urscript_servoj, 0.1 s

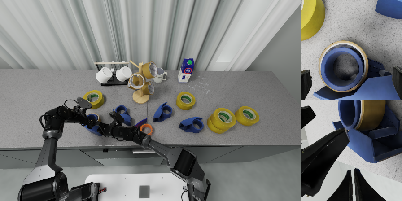R joints 59 116 -95 47 20 40, 276 247 107, 26 83 -50, -16 -47 -87, 0. L joints 12 85 -73 -17 65 51, 346 318 113, 43 -16 -89, -52 -84 -10, 99. Camera 0 1 783, 57 -5 -82, -2 -100 4
servoj([1.0211, 2.0309, -1.6661, 0.8147, 0.3492, 0.6950]) # right
rq_move(255) # right
servoj([0.2014, 1.4795, -1.2654, -0.2996, 1.1341, 0.8988]) # left
rq_move(1) # left

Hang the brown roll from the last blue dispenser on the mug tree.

servoj([1.0240, 2.0290, -1.6655, 0.8111, 0.3480, 0.6938]) # right
servoj([0.2076, 1.5260, -1.2635, -0.2628, 1.0948, 0.8834]) # left
rq_move(0) # left
